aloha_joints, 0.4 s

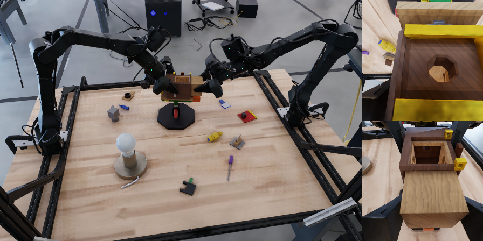R joints -20 78 40 6 -10 -5, 113 -84 164, 15 85 -50, 98 -17 -1, 53. L joints 23 105 81 -27 23 -155, 126 -6 160, -13 -68 -72, 99 -17 -1, 66. Camera -659 95 726, 72 -11 -69, -15 -99 0
[0.409, 1.834, 1.416, -0.467, 0.394, -2.713, 0.83, -0.347, 1.355, 0.697, 0.110, -0.171, -0.081, 0.67]

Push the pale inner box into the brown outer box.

[0.409, 1.834, 1.416, -0.467, 0.394, -2.713, 0.32, -0.348, 1.372, 0.706, 0.123, -0.175, -0.079, 0.15]
